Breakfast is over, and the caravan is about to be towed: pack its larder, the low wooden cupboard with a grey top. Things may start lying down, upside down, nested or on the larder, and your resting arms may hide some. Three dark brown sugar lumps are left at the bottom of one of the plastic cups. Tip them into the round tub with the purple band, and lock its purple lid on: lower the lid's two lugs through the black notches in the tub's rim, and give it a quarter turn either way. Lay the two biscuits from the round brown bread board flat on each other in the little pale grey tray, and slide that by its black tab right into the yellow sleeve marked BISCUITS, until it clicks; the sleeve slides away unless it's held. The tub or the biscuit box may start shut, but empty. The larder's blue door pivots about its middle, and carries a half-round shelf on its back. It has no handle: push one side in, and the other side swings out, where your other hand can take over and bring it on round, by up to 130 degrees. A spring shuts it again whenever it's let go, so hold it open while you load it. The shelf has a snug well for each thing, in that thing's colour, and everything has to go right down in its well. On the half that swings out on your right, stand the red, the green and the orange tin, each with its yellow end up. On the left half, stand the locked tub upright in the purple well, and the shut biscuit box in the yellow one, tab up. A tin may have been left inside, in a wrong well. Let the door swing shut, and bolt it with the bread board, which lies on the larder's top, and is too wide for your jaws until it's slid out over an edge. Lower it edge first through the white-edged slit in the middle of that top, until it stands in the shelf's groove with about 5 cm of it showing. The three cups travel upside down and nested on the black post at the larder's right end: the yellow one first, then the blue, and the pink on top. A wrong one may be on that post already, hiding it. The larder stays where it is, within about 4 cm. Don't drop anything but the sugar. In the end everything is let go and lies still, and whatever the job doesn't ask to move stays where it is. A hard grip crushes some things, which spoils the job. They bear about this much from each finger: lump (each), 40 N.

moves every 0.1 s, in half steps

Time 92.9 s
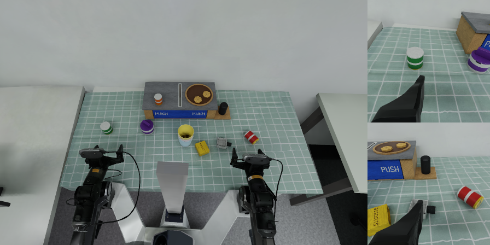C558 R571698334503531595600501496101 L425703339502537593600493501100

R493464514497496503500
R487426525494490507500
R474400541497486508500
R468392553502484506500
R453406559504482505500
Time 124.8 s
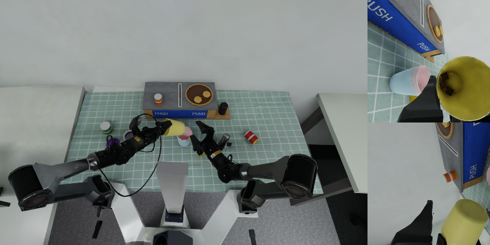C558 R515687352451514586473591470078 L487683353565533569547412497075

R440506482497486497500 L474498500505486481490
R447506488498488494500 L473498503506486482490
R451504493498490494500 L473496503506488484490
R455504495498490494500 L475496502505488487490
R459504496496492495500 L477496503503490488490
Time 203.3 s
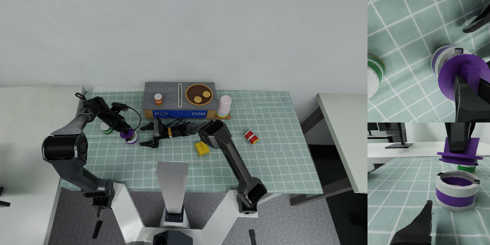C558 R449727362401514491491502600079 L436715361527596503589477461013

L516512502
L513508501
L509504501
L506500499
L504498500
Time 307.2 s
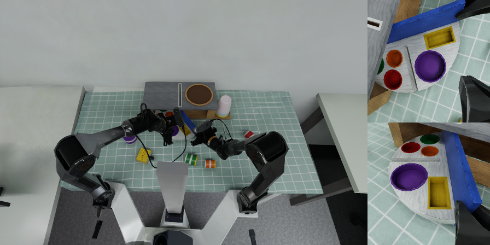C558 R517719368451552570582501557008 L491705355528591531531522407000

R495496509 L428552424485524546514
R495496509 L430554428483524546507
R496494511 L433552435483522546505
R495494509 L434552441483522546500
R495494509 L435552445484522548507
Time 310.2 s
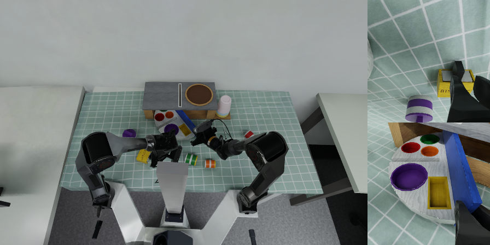C558 R517719368451552570582501557008 L468724334465593513470502405023

R495494509
R495496509
R495494509
R495494509 L491518504500498500500
R495494509 L481538506500496500500
R495494509 L482550508
R495494509 L485552511500496496500
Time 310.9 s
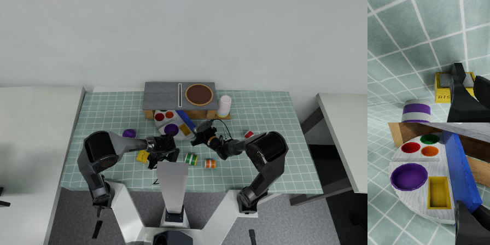C558 R517719368451552570582501557008 L465729333463592512469500405023

R495494509 L494538511501496493500
R495494509 L500524511504496494500
R495494509 L504512509504498494500
R495494509 L506506508502498495500
R495494509 L505504507
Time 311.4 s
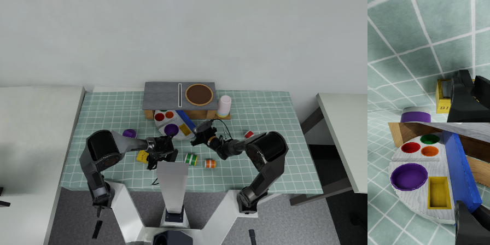C558 R517719368451552570582501557008 L463733334463592512469500405023

R495494509 L505504507502498495500
R495494509 L507504506502498495478
R495494509 L507504506502498495478
R495494509 L504502505501498497490
R495494509 L503502503501498497491
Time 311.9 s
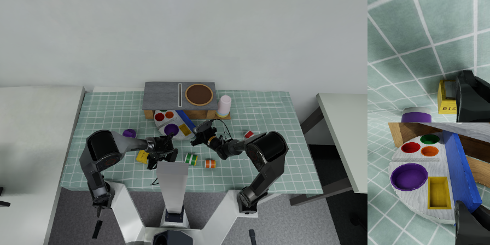C558 R517719368451552570582501557008 L463733334464593512470501405010

R495496509 L503502503501498497491
R495494509 L503484503
R495494509 L503466503501498497491
R495494509 L507454506503498492491
R495494509 L509446505505496487491
R495494509 L507448506506496484491
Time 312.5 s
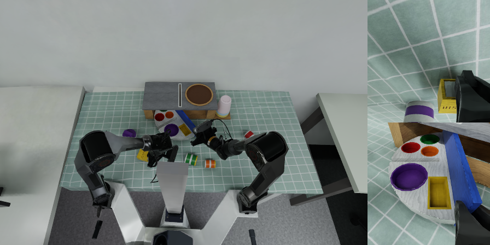C558 R517719368451552570582501557008 L465728336470594515472506404010

R495496509 L508454508507494482491
R495494509 L510458509510494478491
R495494509 L514460512512494473491
R495496509 L522464515514494468491
R495494509 L528468521517492462491
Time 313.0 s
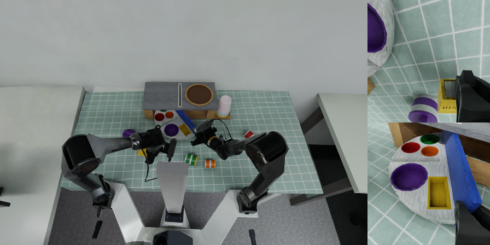C558 R517719368451552570582501557008 L467721340485597521478518404010

R495494509 L533474521518490460491
R495494509 L535476520516490461491
R495494509 L531480517513492464491
R495494509 L530480515512492467491
R495496509 L530480515511492469491
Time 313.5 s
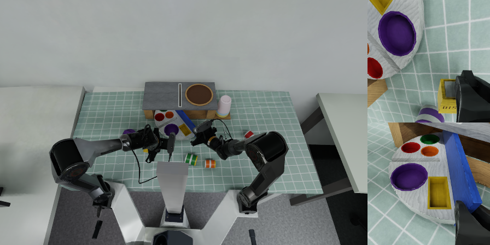C558 R517719368451552570582501557008 L473719344506595531490531406011

R495494509 L532480514511492469491
R495494509 L532478514510494467491
R495494509 L532476514512494467491
R495494509 L535474516511492465491
R495496509 L536472517512492462491
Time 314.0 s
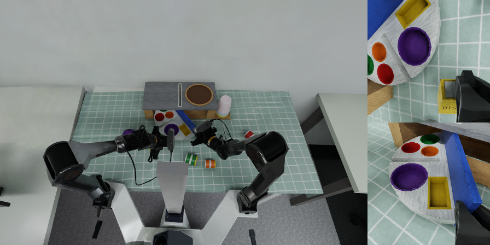C558 R517719368451552570582501557008 L479718348523590538501538408011

R495494509 L536468517512492462491
R495494509 L536466517512494462491
R495494509 L535464516510494463491
R495494509 L535462516510494463491
R495494509 L534460514510494463491
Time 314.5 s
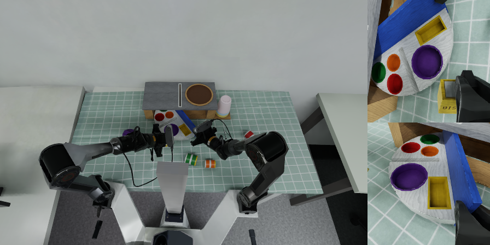C558 R517719368451552570582501557008 L485714351540580545515543411011

R495494509 L532460514510494463491
R495494509 L529462516509492466491
R495494509 L526464515507492466491
R495494509 L530460515508494464491
R495494509 L536456517507496460491
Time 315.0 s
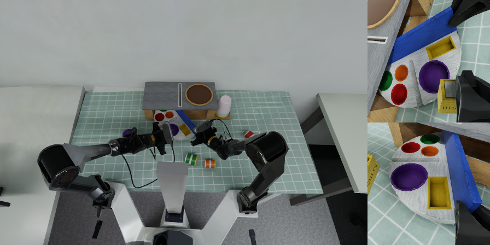C558 R517719368451552570582501557008 L490710354553568551529542414011

R495496509 L540454522507496456491
R495494509 L543456525506496454491
R495494509 L544468527505496455491
R495494509 L541472530503496457491
R495494509 L538478532502494458491
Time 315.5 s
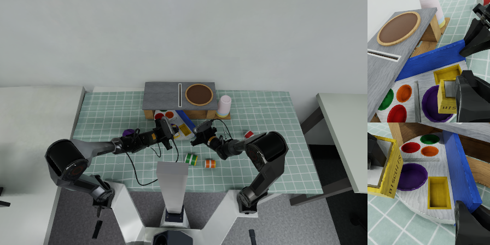C558 R517719368451552570582501557008 L498705360568549555543534416011

R495494509 L535480531501494461491
R495494509 L530482530500494463491
R495494509 L528482529500494465491
R495494509 L528484536498494460491
R495494509 L530484539499494457491
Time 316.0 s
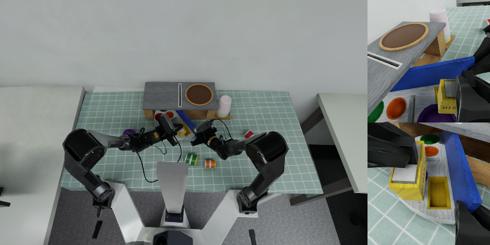C558 R517719368451552570582501557008 L503706366575534557553521418011

R495494509 L525480533500496465491
R495494509 L521482528503498471491
R495496509 L518488523502498475491
R495494509 L518492521503498477491
R495494509 L514486513504498483491
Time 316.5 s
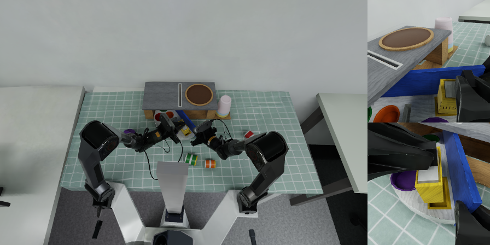C558 R517719368451552570582501557008 L506708370578524558557511418011

R495494509 L510486513505498487491
R495494509 L509488511505498491491
R495494509 L508494509505500491491
R495496509 L508496509505500491491
R495494509 L508492509506500493491
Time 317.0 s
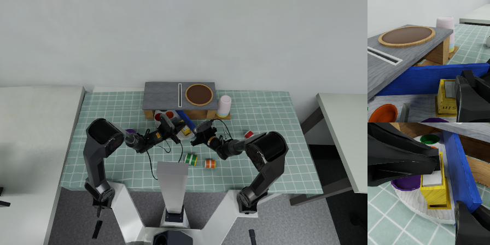C558 R517719368451552570582501557008 L507710371578522558558509419011

R495494509 L508486508506500493491
R495494509 L507480506507500495491
R495494509 L507480506507500495491
R495494509 L507480506507500495491
R495494509 L509480505505500496491
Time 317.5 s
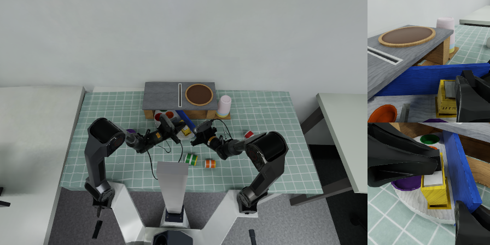C558 R517719368451552570582501557008 L507711372579521558558508419011

R495494509 L506482504
R495494509 L505488502
R495496509 L503492501
R495496509 L502492499
R495494509 L502494499
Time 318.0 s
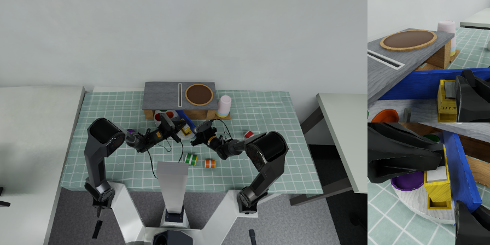C558 R517719368451552570582501557008 L507709373579519559558509419011

R495494509
R495494509
R495494509
R495494509
R495494509 L499510498
R495494509 L501516497
R495496509 L501518497497500503491
R495496509 L501522497
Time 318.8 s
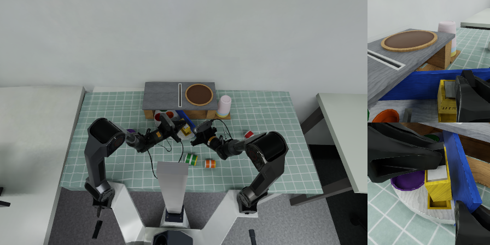C558 R517719368451552570582501557008 L507709373578519559559509420011

R495494509 L501526497
R495494509 L501530497495502504491
R495494509 L501522497
R495494509 L501512497
R495494509 L503510497
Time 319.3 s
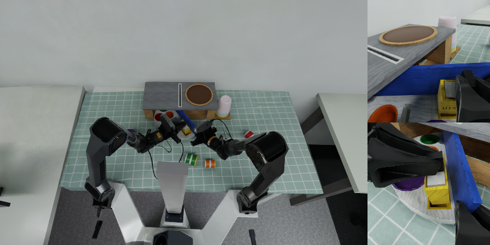C558 R517719368451552570582501557008 L507712373578521559559509419011

R495494509 L503510497
R495494509 L501510497
R495494509 L501510497
R495494509 L501508497
R495496509 L501504497
R495494509
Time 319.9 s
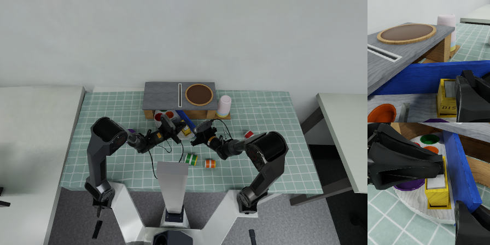C558 R517719368451552570582501557008 L507713372578521558558509419011

R495494509
R495496509
R495494509
R495494509
R495494509 L499502494
R495494509 L500504489
R495494509 L498504486
R495494509 L497506482
R495494509 L494504487
